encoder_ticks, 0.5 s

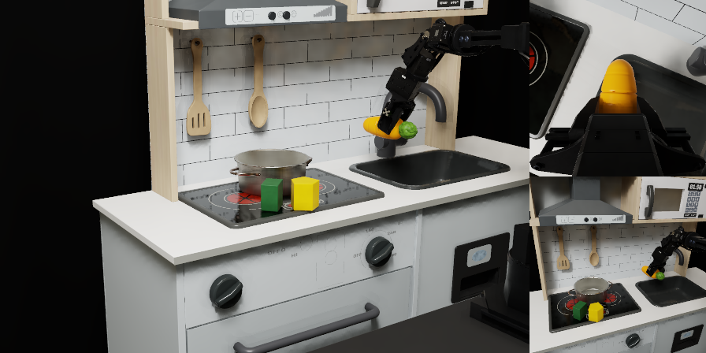R joints -16 3 4 18 62 -42, 367 -61 93, 42 15 -89, 36 -93 1, 36. Camera -551 849 355, 79 -55 -27, -58 -82 0
1868,2081,2088,2247,2755,1571,36

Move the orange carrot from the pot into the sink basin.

1752,2124,2147,2300,2674,1478,0
